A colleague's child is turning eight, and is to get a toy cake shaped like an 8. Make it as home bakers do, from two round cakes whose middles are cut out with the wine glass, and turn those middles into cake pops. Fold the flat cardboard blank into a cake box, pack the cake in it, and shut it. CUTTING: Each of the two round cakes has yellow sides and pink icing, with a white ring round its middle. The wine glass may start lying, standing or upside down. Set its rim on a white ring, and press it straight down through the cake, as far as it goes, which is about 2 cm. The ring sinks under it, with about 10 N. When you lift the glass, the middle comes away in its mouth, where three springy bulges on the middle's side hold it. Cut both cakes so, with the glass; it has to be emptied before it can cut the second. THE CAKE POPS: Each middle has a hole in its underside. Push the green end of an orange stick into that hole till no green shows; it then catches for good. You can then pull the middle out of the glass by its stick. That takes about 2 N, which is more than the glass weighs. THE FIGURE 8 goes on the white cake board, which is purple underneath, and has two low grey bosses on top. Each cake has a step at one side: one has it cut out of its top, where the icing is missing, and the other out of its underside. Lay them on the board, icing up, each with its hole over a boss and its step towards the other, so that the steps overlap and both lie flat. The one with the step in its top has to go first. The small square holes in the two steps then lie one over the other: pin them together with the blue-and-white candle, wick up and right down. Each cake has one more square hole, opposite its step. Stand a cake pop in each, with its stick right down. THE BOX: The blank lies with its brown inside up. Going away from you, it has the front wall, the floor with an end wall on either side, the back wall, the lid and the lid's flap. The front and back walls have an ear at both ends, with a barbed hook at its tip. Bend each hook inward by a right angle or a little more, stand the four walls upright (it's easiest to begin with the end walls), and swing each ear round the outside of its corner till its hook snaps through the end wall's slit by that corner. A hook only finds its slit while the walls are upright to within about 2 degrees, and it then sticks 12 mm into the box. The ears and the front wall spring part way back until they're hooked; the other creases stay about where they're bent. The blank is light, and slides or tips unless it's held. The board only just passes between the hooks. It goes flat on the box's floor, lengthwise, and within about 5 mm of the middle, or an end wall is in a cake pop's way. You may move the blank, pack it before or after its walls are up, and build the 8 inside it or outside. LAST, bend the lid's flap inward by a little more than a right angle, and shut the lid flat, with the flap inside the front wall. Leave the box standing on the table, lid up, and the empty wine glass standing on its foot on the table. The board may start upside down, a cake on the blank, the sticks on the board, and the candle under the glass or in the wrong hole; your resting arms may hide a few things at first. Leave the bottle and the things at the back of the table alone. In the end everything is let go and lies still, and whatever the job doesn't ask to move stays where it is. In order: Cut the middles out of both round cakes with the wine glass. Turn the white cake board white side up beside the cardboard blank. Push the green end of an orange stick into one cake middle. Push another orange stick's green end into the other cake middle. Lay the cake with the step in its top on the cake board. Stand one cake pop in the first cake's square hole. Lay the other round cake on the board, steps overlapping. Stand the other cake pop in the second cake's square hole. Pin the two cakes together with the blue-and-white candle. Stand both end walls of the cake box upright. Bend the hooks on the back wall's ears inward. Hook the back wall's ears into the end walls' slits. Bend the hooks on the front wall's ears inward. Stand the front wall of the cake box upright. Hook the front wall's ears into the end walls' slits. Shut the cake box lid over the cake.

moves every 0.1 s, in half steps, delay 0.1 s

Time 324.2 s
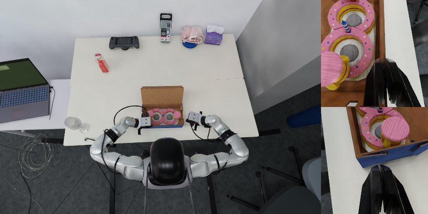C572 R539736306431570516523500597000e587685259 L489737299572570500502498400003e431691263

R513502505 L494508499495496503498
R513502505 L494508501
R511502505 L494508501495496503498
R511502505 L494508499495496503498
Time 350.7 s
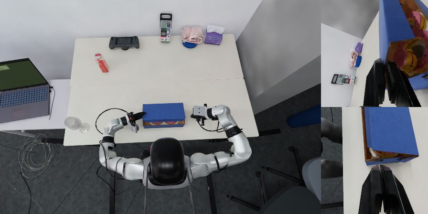C572 R543715307433574504506500600000e586678261 L481723314590519539502589454003e436711255

R503500503 L493512494513500505498
R476502505 L493504496503500503514
R450506505 L493504496500500502512
R431510504 L479500491500500502509
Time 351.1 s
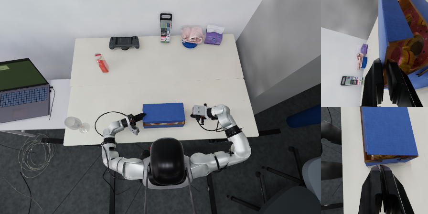C572 R541715308433574505507500600000e586679262 L481725313590516541501592462009e438714254

R438516502 L470494487
R456516502 L472490489
R469514501 L470488489
R477510501 L468488488
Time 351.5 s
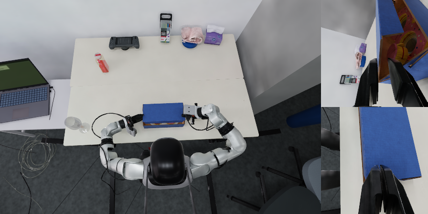C572 R530716309432574504507501600000e584682268 L477725311590518540499592461014e437712254

R478508499 L466488488
R482506500 L472488489
R484506498 L476490490
R486506499 L479492491
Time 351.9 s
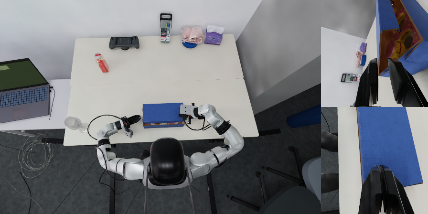C572 R527717309433574505508500600000e583683271 L473724309590517540499592462014e435710253

R486504499 L479492491
R486504499 L479492493
R486504499 L479492493
R490504498 L487492495
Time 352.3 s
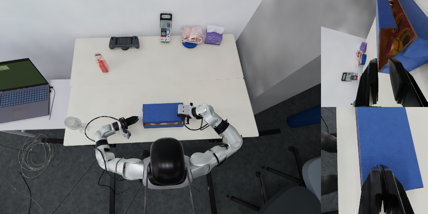C572 R524717309433574505508500600000e582684272 L470724308590517540499592461014e434709253

R495502497 L492490498
R497502497 L496492501
R497502497 L496494501
R497502497 L496494501
